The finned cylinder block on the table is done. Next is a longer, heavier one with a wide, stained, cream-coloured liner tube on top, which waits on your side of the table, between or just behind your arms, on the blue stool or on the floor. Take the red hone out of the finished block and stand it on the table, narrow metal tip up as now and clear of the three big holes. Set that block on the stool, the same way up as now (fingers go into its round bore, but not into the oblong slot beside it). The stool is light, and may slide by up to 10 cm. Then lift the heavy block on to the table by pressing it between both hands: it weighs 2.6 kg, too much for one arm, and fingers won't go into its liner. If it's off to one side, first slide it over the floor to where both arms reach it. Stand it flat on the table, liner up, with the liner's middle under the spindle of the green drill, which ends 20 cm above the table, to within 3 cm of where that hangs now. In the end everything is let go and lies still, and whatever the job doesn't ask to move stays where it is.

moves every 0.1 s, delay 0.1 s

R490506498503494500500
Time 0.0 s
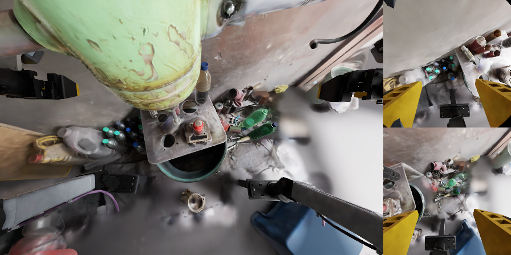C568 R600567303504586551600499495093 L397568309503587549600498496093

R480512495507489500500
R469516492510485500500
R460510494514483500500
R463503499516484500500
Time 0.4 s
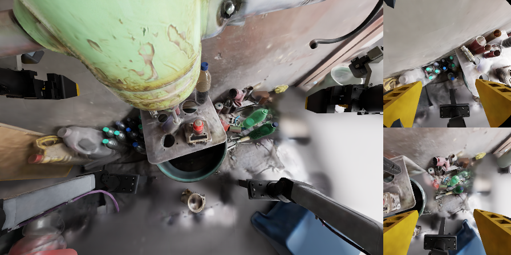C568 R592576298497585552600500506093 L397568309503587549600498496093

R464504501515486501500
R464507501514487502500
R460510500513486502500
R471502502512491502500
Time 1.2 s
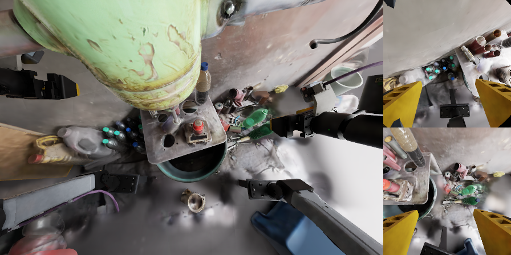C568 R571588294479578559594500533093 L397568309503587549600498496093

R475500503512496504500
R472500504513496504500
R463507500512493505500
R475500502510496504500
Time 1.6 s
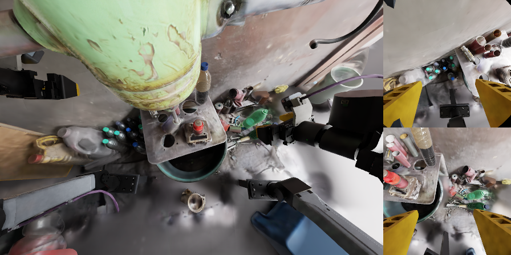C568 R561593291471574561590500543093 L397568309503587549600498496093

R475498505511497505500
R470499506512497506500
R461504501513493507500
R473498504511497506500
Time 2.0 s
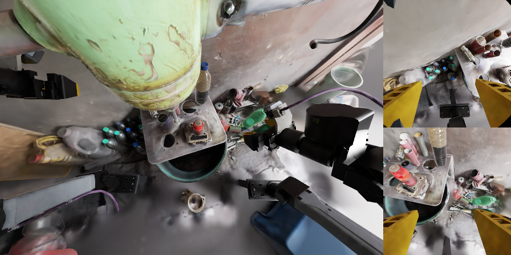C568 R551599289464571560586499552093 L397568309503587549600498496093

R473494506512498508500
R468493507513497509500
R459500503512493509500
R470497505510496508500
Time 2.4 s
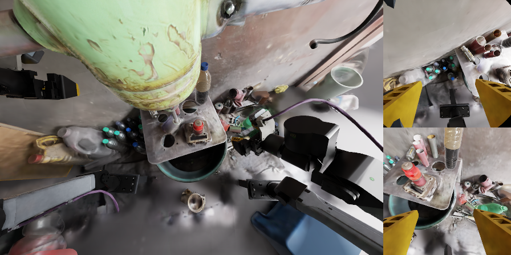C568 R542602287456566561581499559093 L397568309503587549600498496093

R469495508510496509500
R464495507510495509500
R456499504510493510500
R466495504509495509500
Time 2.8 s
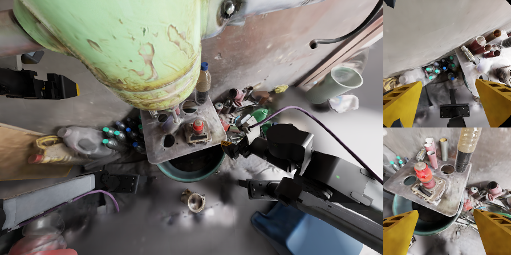C568 R532607286449562559575499566093 L397568309503587549600498496093

R470492506509496510500
R472488507510496511500
R470491505509494510500
R473493503508494509500
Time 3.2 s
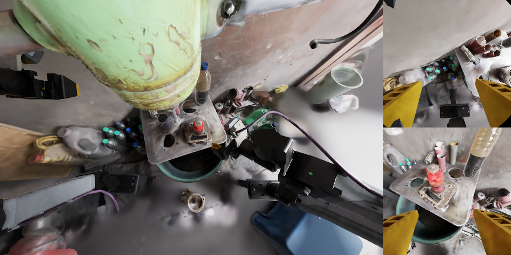C568 R524609286443558559571499570093 L397568309503587549600498496093

R477489503508495509500
R479488501508494509500
R481488500507493509500
R482490500507492508500
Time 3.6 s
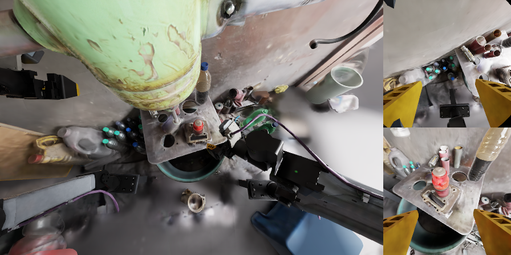C568 R520610287439553559569500572093 L397568309503587549600498496093

R481491499506491507500
R482491499506491507500
R482491499506491507500
R486490499506493507500
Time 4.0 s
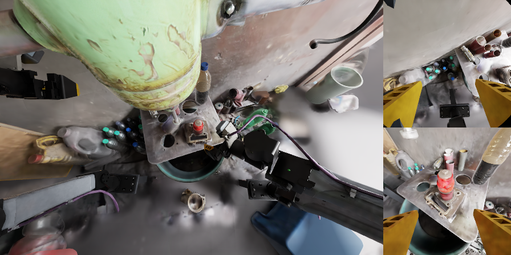C568 R516611286433549556564501577093 L397568309503587549600498496093

R489489500505495506500
R492488500505496505500
R493489501504497504500
R494490501504498504500
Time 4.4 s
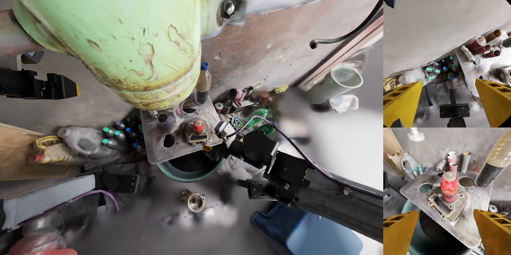C568 R515610286431548555563501578093 L397568309503587549600498496093

R495491501504498503500
R496492501503498503500
R497496500
R498498499
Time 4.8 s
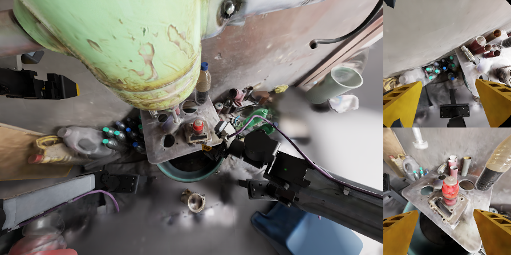C568 R514608286429544555561500579093 L397568309503587549600498496093

hold
hold
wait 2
R496506508
R490510517
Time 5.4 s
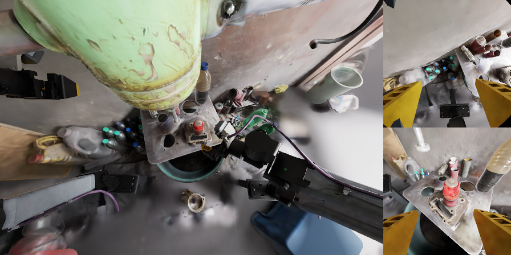C568 R513610287429545554561500580093 L397568309503587549600498496093

R484514524
R481507528
R478494529504500505500
R480481523506500507500
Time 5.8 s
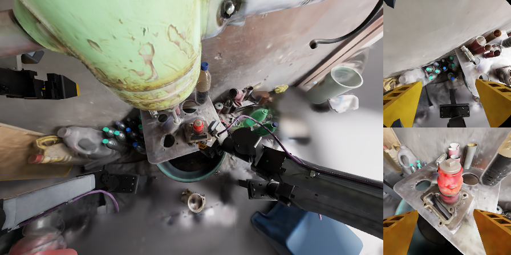C568 R511620291432551552561501579093 L397568309503587549600498496093

R480478521506500507500
R482482519505500506500
R483487519504501505500
R486489517503501504500
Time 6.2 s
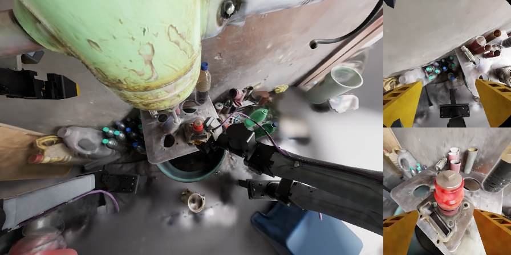C568 R506619295430548553560501580093 L397568309503587549600498496093

R488488515504501504500
R487486515504501504500
R487487515503501504500
R487488515503501503500
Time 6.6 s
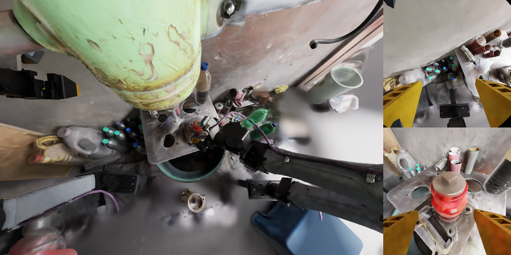C568 R504620297429547553560501580093 L397568309503587549600498496093

R488488514503501503500
R491488512503501503500
R493487510503501503500
R494487509503501503500
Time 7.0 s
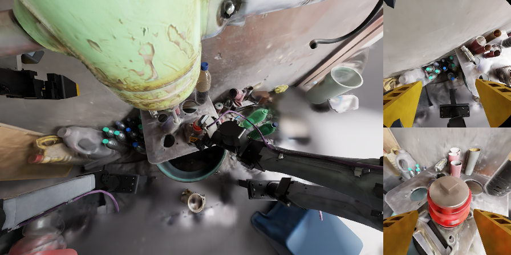C568 R502621298429547553560500580093 L397568309503587549600498496093

R494487509502501503500
R494488509502501503500
R496490508502501502500
R499494505
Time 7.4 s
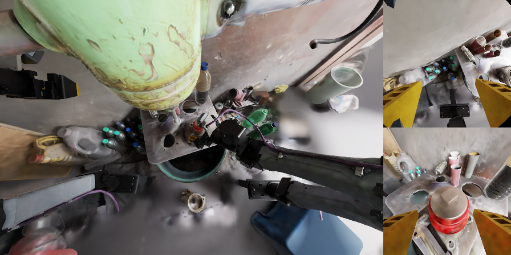C568 R501618300428544554560500580093 L397568309503587549600498496093

R501499503
R500500501
R500500501500500500460 L506508496500508500500
R500500500500500500460 L512517493500516500500
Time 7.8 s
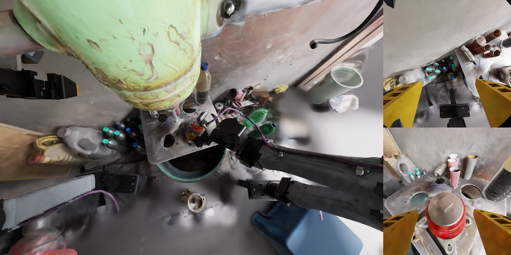C568 R501617300428544554561500580064 L397570309504588547600499494093

R496486503503500504460 L521526489500522500500
R492471506507500508471 L527525487503525499500
R490465507509500510480 L526517489506523499500
R490458508510500511480 L530516489507523498500
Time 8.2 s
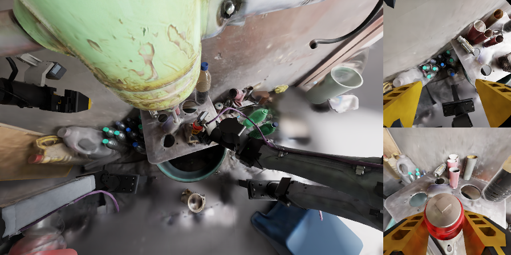C568 R501617300428544555561500579046 L401580304511590542598498478093

R489451508511500513480 L533517489507523498500
R488446509511500514490 L535520487505522498500
R489438508511500513490 L536519484505522498500
R489431508512500514490 L536518483505522498500
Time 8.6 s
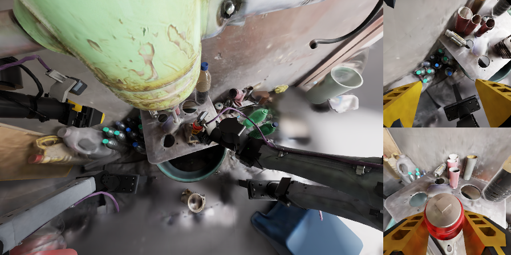C568 R501617301429545554561500579046 L410589300519590540591499460093

R490426507512500514490 L535516482505521497500
R490426507513500515490 L525508489505516497500
R490428507514500516490 L515501496504510497500
R491423507514500517490 L520502492504511497500
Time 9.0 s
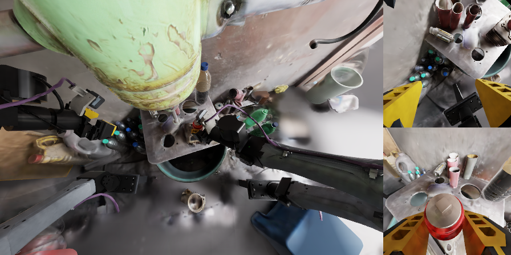C568 R501615301430547553561500579046 L417594295525589538584500446093

R490424507514500517490 L519503491503510497500
R490425507514500517490 L516502491502509497500
R490428507514500517490 L509497496503505497500
R490422507514500517490 L518503489502510497500
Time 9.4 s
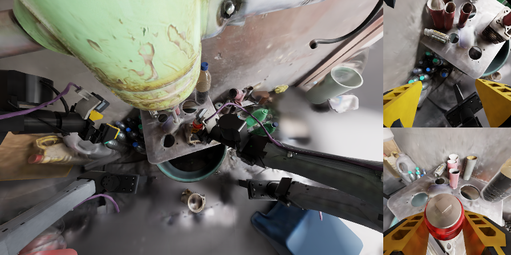C568 R501614301430548553561500579046 L419595293526589537581500442093

R490422507514500517490 L518503489502509497500
R491426507514500517490 L515502490502508497500
R491428506514500517490 L517503489502509497500
R492426506513500516490 L526507481501514497500
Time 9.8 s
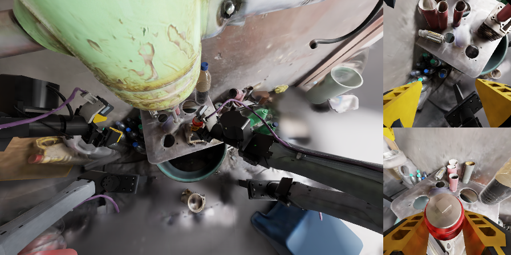C568 R501609301430546554561500579046 L424597290530589535576500435093

R492427506513500516490 L523506482501512497500
R491428506514500517490 L514501489501507497500
R492424506514500517490 L517502487502508497500
R493423505513500516490 L524505480501512497500
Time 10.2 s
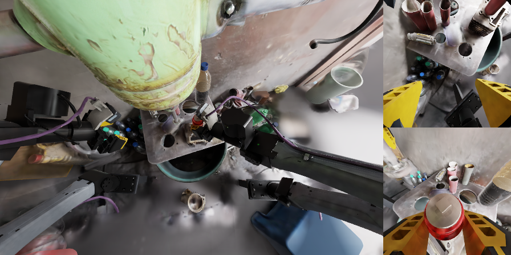C568 R500605301430547554561500579046 L430599286534589531568500426093

R492425505513500516490 L521505481501510497500
R492428505514500517490 L511501490501504497500
R493427505514500516490 L514500488501506498500
R494422506513500516490 L524502479501511499500
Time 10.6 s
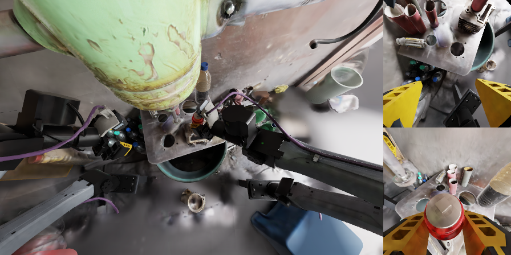C568 R500602301430547554561500579046 L435600281538588528560500420093

R494423506513500516490 L521503480500510499500
R494425506514500517490 L510501489501504499500
R495426505514500517490 L509501491501503499500
R500430514513502515490 L518502480501508499500
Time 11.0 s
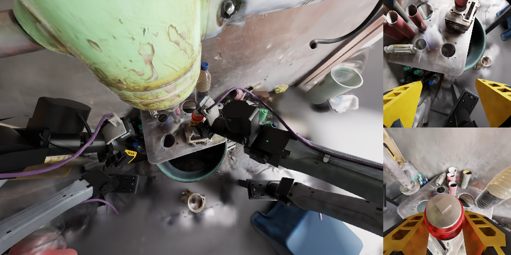C568 R500597302429545554561500579046 L440601277540588524553499415093

R504430524513504515490 L526503470501514499500
R503431522514503516490 L518501478501509499500
R502433523515503515490 L515501482501507499500
R502436527516502515490 L515501478501508499500
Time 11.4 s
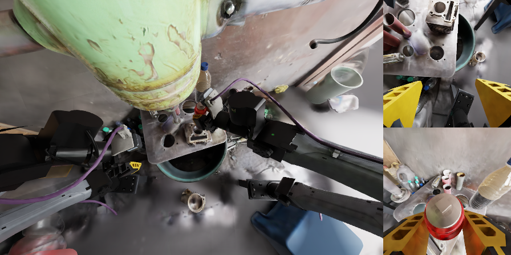C568 R503593307432545558565500576046 L447601269543589517539499408093

R504436536517502515490 L521502467501513499500
R506435543518503515490 L520501465501514499500
R506442546517503513490 L517501465501512499500
R504446544517502512490 L514501465501512499500
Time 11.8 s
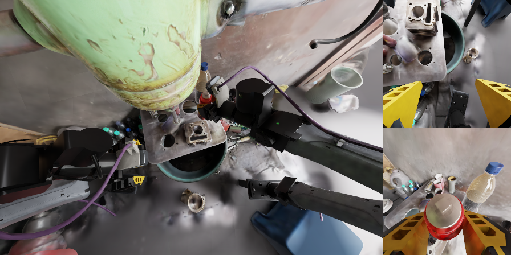C568 R510590320436543564571500571046 L455602255545589507518499402093

R501447541517501512490 L512501465501511499500
R500453540518501512490 L508501464501511499500
R500458539519501512490 L506501463501512499500
R499461538519501512490 L504501463501512499500
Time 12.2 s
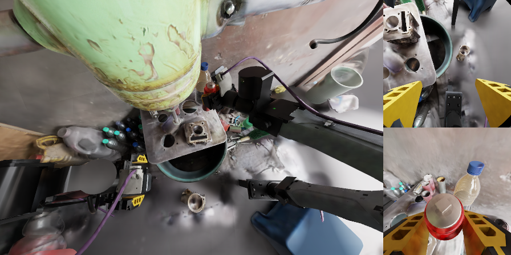C568 R513594329439544566574500567046 L457602243546589500501499400093

R496467531519501512490 L500501463501512499500
R492470525520501513490 L498501462501512499500
R489471520521501513490 L496501463500511499500
R489478515520502513490 L494501463500513499500
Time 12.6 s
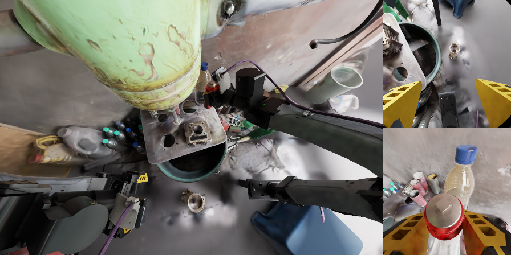C568 R514600336441542569576500565046 L456602227544589490479499402093

R492489511518502512490 L493501463501515499500
R493486509516502511490 L496501474501511499500
R494483509515502511490 L498501478501513499500
R493476509516502511490 L499499480500516499500
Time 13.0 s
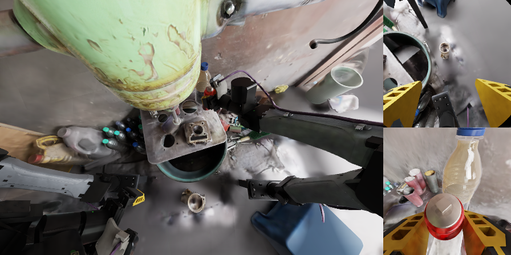C568 R514611337442543569576500564046 L454603218541590484464499407093

R494481507514501510490 L500499484500513498500
R496491504510501507490 L500497488499510498500
R496492502508501506490 L501496492498506498500
R498500499504501504490 L500496493498504498500
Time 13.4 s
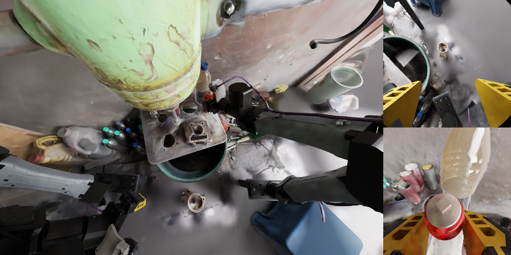C568 R515617336443545568577500564046 L454604216540590483458501409093

R500505497501501502490 L500496494498504498500
R500505497501501502490 L500496494498504498500
R500504497501501502535 L501497495498503499500
R500504497501501502535 L500497496
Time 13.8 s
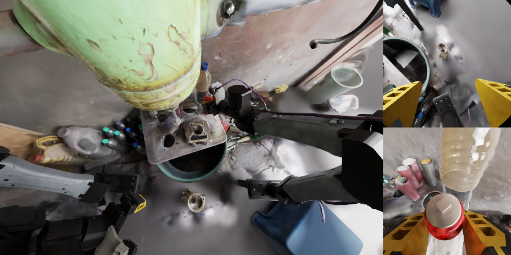C568 R515617336443545569577500564054 L454603215540590481456501410093

R500506496500501501525 L500497497
R502513493497501499500 L500498498
R503517492495501499500 L500498499
R503517492495501498500 L501498500
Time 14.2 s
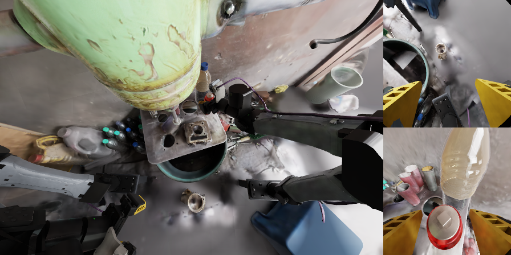C568 R514614337442541570577499564079 L454603215540589480455500411093

R510511483495501498500 L501498500
R515504478496501498500 L501498500
R513497480 L501498500
R512484483 L501498500
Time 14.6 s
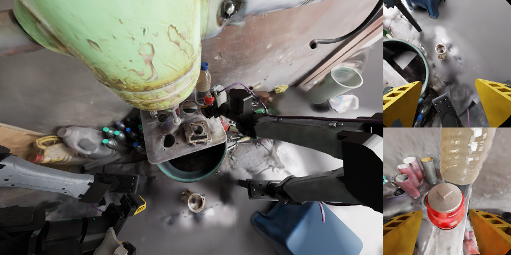C568 R518617332443544569577500563079 L454603215540589480455500411093

R512483485 L501498500
R514490483 L501498500
R513495485 L501498500
R511498487497500499500
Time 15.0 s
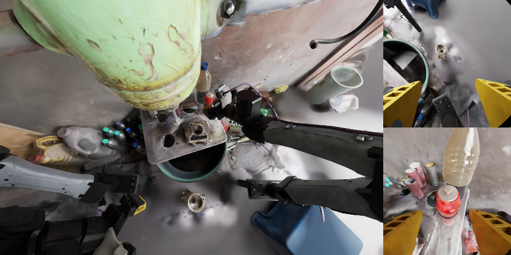C568 R520612328442541570577500563079 L454603214540589480455500411093

R510500488497500499500
R510499488497500499500
R510498489497500499500
R510497489
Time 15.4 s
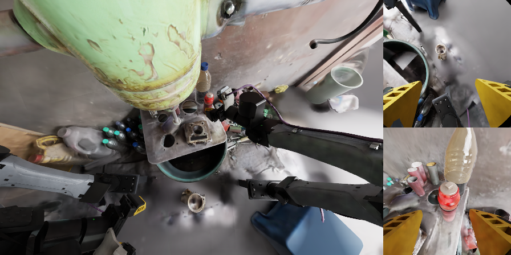C568 R521612326442542570577500563079 L454603214540589480455500411093

R510498491
R509501493497500499500
R507503495497500499500
R506503496497500498500
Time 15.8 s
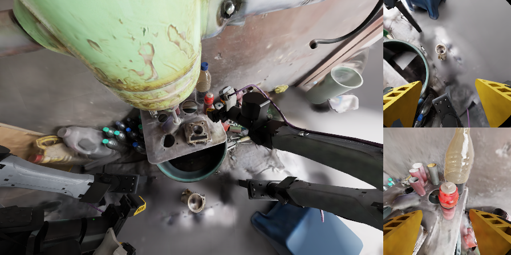C568 R523610325443542571578500563079 L454603214541589480455500411093

R506503496497500499500
R506502496
R504501497
R502500497
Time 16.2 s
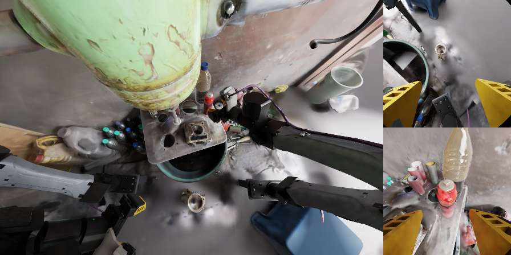C568 R524611325444543570578500562079 L454603214541589480455500411093

R500501497
R499501498
hold
hold
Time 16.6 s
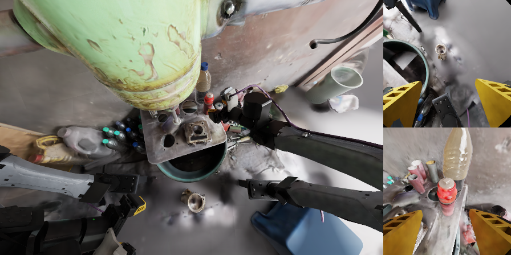C568 R524611324443544570578501563079 L454603214541589480455500411093

hold
R500502495495503496494
R500506489489507491494
R500508481485510488490
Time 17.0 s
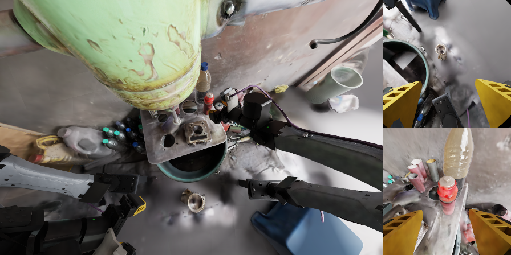C568 R525614321447552567579502561072 L454603214541589480455500411093

R497506477484512487493
R500509473483513486490
R504513470481515485493
R506516468480516485490
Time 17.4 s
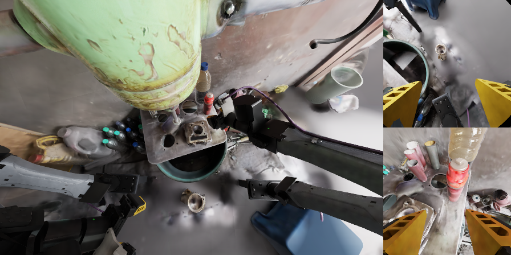C568 R523616313457567561583502556061 L454603214541589480455500411093

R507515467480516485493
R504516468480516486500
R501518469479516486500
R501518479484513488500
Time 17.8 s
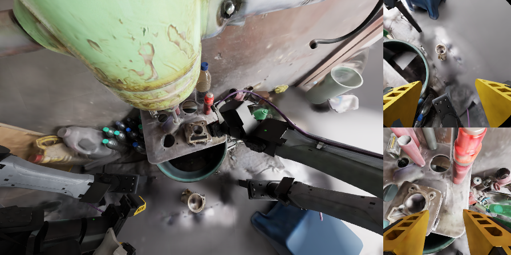C568 R521619303470581551589504546055 L454603214541589480455500411093

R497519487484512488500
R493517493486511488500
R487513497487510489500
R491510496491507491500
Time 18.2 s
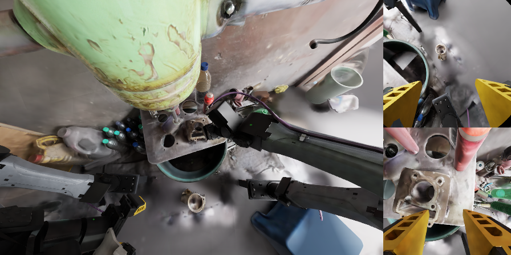C568 R517623300481590539593504536055 L454603214541589480455500411093

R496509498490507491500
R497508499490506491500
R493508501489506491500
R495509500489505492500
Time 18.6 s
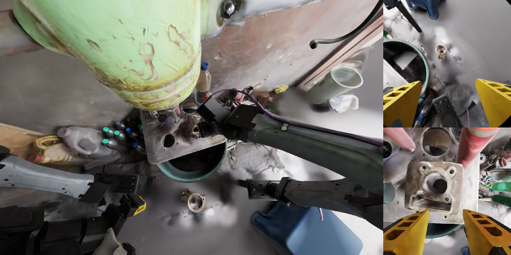C568 R515623301486593534595503531055 L454603214541589480455500411093

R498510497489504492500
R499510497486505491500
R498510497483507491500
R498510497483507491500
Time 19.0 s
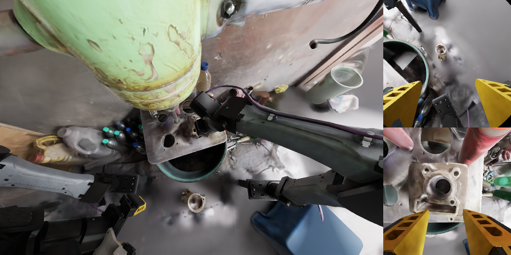C568 R510623302490597524597503526055 L454603214541589480455500411093

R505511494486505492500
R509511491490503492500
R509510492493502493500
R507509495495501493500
